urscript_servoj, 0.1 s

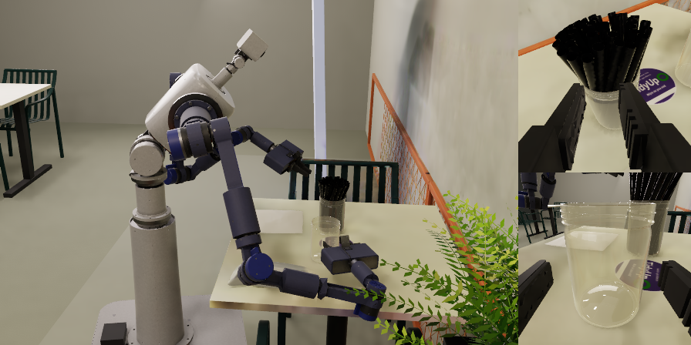R joints -32 55 76 -65 123 101 -106, 557 -302 100, -15 99 -3, 99 15 -1, 62. L joints 46 101 -44 -121 14 62 7, 536 68 207, 72 -55 -42, -65 -75 -15, 19. Base. Camera 124 -1829 912, 12 93 -34, 99 -12 0
servoj([-0.5602, 0.9573, 1.3285, -1.1417, 2.1550, 1.7650, -1.8474]) # right
rq_move(61) # right
servoj([0.7955, 1.7648, -0.7682, -2.1131, 0.2380, 1.0904, 0.1231]) # left
rq_move(196) # left
set_base([0.000, 0.000, 0.0000])

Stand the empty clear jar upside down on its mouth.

servoj([-0.5562, 0.9562, 1.3287, -1.1343, 2.1553, 1.7697, -1.8496]) # right
rq_move(62) # right
rq_move(201) # left
set_base([0.000, 0.000, -0.0004])
